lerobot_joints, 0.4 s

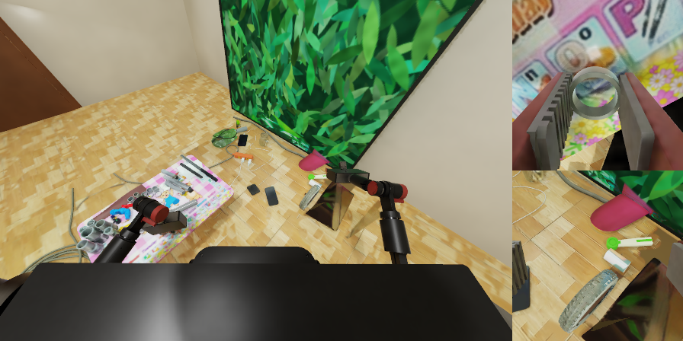R joints 113 -77 -86 -80 15 55 -7, 617 -405 159, 76 -2 -64, -1 -100 2, 70. L joints -83 -83 114 -109 -4 99 -39, 347 367 27, 0 -1 -100, 23 -97 1, 22. Torso joints 248. Base. Camera 108 0 811, 61 -1 -79, 0 -100 1
{"right_j1.pos": 113.5, "right_j2.pos": -77.1, "right_j3.pos": -85.6, "right_j4.pos": -79.9, "right_j5.pos": 15.2, "right_j6.pos": 54.8, "right_j7.pos": -7.4, "right_grip.pos": 100, "left_j1.pos": -82.9, "left_j2.pos": -82.6, "left_j3.pos": 113.8, "left_j4.pos": -109.2, "left_j5.pos": -4.2, "left_j6.pos": 99.4, "left_j7.pos": -38.7, "left_grip.pos": 31, "t1.pos": 247.7, "forward.pos": 0.0, "left.pos": 0.0, "turn_left.pos": 0.0}

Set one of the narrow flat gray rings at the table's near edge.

{"right_j1.pos": 113.5, "right_j2.pos": -77.1, "right_j3.pos": -85.6, "right_j4.pos": -79.9, "right_j5.pos": 15.2, "right_j6.pos": 54.8, "right_j7.pos": -7.4, "right_grip.pos": 100, "left_j1.pos": -82.5, "left_j2.pos": -82.6, "left_j3.pos": 113.8, "left_j4.pos": -107.5, "left_j5.pos": -4.0, "left_j6.pos": 97.5, "left_j7.pos": -38.5, "left_grip.pos": 20, "t1.pos": 247.7, "forward.pos": -0.1, "left.pos": 0.0, "turn_left.pos": 0.0}
